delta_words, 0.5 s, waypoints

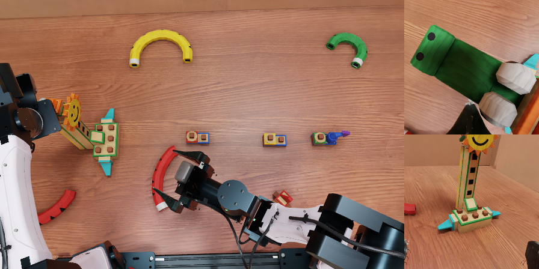R -87 748 182, -87 14 47, 45 -13 88, 92. L -361 678 276, -25 88 40, 92 9 38, 0. Camera 908, -1 94 34, 100 1 0

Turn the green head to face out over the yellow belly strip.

R open 1 L right 6 up 28 near 23 tipaway 1 cw 1 tipleft 1
